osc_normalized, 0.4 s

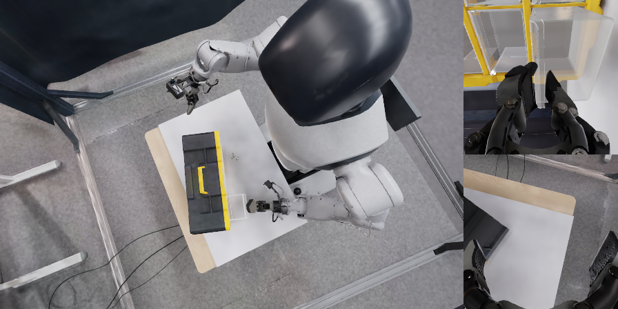R 353 -348 310, 78 21 -59, 26 -96 1, 121. L 261 162 97, 90 -43 -3, -3 2 -100, 8. Camera 323 128 1244, -8 -19 -98, -90 43 -1

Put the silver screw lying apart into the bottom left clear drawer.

[0.000, 0.000, 0.000, 0.000, 0.000, 0.000, -1.00, -0.007, 0.005, 0.001, 0.003, 0.006, -0.001, 0.66]
